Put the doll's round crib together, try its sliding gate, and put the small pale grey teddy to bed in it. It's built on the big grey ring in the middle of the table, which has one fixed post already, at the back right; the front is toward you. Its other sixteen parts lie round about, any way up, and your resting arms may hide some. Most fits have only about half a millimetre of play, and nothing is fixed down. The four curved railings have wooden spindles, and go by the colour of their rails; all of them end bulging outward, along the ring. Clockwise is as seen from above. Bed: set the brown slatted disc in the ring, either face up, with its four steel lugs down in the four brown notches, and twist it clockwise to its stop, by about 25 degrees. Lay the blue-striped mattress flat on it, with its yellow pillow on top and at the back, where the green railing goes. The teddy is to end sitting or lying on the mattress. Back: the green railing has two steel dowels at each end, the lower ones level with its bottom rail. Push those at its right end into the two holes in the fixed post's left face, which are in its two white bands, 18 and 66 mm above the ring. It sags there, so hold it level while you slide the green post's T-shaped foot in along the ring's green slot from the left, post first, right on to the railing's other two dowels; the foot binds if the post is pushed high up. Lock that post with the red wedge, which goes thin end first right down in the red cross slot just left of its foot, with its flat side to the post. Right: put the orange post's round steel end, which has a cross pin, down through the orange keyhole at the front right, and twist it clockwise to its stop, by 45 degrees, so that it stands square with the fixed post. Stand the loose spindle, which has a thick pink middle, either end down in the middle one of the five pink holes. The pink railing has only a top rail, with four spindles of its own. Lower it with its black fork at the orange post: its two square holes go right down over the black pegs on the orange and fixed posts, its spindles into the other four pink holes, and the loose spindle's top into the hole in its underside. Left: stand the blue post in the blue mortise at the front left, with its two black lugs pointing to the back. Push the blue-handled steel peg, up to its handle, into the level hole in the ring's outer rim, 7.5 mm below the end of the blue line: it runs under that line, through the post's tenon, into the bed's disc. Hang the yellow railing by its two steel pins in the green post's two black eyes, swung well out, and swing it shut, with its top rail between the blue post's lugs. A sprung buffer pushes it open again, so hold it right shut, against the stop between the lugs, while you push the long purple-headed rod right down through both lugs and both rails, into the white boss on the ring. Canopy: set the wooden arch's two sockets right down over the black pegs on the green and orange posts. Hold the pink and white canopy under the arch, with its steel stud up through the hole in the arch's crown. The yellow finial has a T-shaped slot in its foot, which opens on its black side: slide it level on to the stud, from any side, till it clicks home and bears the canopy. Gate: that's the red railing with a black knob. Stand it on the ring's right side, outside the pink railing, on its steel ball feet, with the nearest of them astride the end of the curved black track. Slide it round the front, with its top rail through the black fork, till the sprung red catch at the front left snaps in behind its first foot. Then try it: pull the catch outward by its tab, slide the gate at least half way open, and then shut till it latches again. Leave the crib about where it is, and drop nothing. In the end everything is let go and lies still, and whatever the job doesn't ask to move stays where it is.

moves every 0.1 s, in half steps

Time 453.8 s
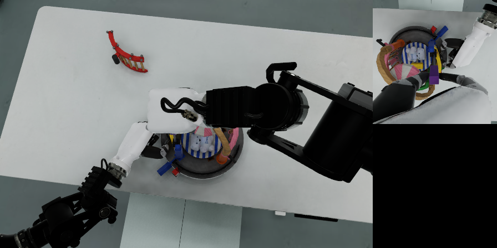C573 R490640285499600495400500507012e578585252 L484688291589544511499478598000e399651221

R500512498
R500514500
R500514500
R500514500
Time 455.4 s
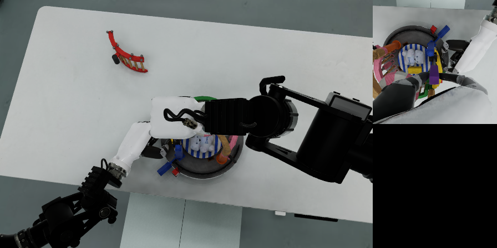C573 R490649285499600495400500507012e578587253 L484688291589544511499478598000e399651221

R500516498
R500514498
R500516500
R500516500
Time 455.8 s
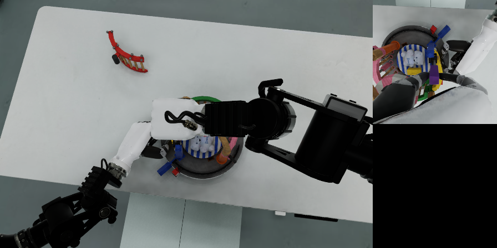C573 R490652285499600495400500507012e579589253 L484688291589544511499478598000e399651221

R500514498
R500514498
R498516498
R498514500
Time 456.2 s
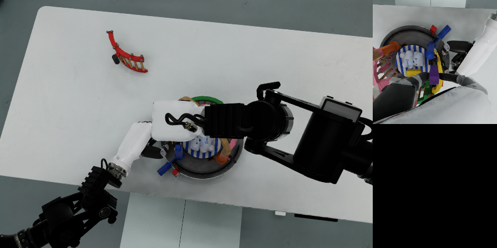C573 R490654285499600495400500507012e578590253 L484688291589544511499478598000e399651221

R500514498
R500516498e496498500
R500512498e496496500
R500510500
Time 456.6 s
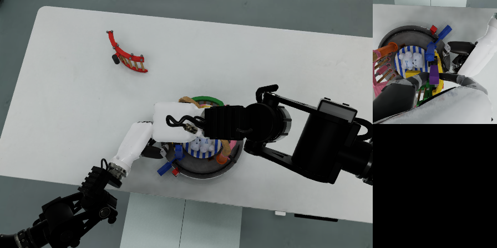C573 R490657285499600495400500507012e578590253 L484688291589544511499478598000e399651221

R498514500
R498512498
R498512498
R500514498
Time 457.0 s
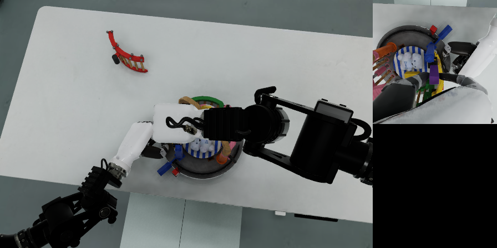C573 R490659285499600495400500507012e578591254 L484688291589544511499478598000e399651221

R500516498
R500514498
R498510498
R498506500
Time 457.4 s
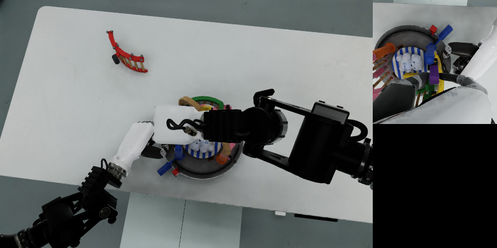C573 R490661285499600495400500507012e578592254 L484688291589544511499478597000e399651221

hold
hold
hold
R500502498500498500525
R500502498500498500525
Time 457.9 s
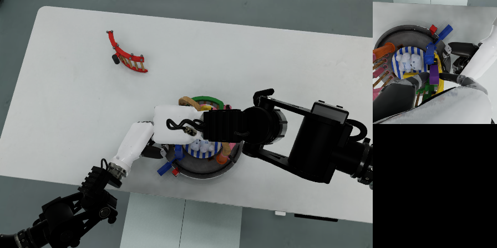C573 R490661285499600495400500507020e578592254 L484688291589544511499478597000e399651221

R500502498498500500516
hold
hold
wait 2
R500482502
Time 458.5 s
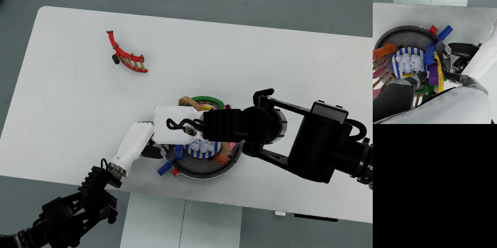C573 R490661285499600494400500507027e578592254 L484688291589544511499478597000e399651221

R500462502
R505436508496504504500
R511424513491508509500
R520412518483516514507
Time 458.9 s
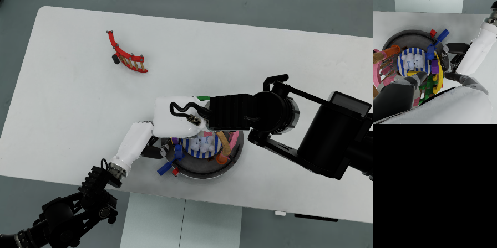C573 R491649285495599487401497510028e579588252 L484688291589544511499478597000e399651221

R524408518478520518507
R526404522478520518507
R526406520478520518505
R515440515489512511500
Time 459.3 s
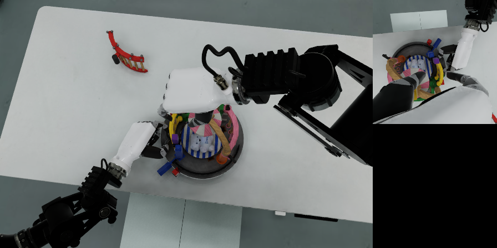C573 R495631288481594473404488524033e583584249 L484688291589544511499478597000e399651221

R507478509
R502496502
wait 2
R500498502496502502500e502504500
R496498500489506509500e506512501
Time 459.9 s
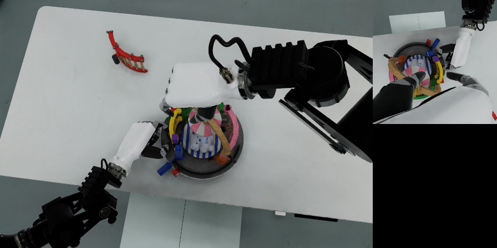C573 R495629288479593471404486526033e584585249 L484688291589544511499478597000e399651221

R492498499480512520500e512526501
R492496503471518529500e520538500
R495494509461524536500e524550500
R500490518454528541500e528560497
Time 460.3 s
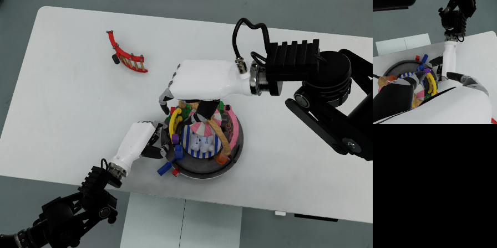C573 R493627289455577455413474542033e588592249 L484688291589544511499478597000e399651221

R511490527448532545500e529566493
R522492538444538548500e533570487
R537498549442540546500e532572481
R552504555442540546500e532570475
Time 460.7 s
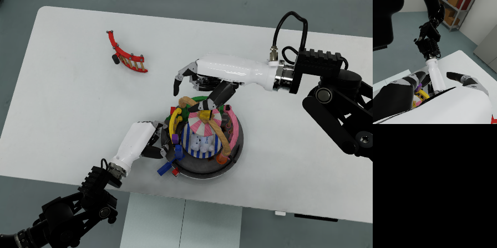C573 R498623297422536448438471573033e593606246 L484688291589544511499478597000e399651221

R564512560442540546500e529568469
R574520561444540544500e527564465
R580528558448538539500e525558463
R583536552453536537500e523550464
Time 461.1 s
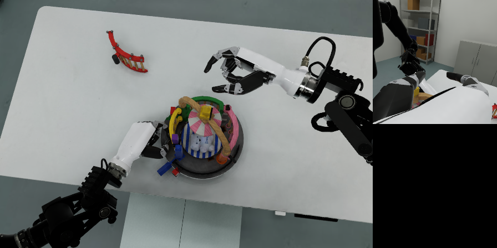C573 R511624309407496464465486593033e598617241 L484688291589544511499478597000e399651221

R579538545459532532500e519542466
R570538535466526523500e513534471
R554528523476518518500e510524477
R533520513485512512500e507514485
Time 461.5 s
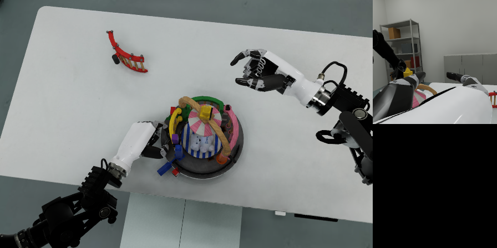C573 R525630316405472485483504598033e601623235 L484688291589544511499478597000e399651221

R515510505494506505500e503506494
R504502502
R502500502
hold
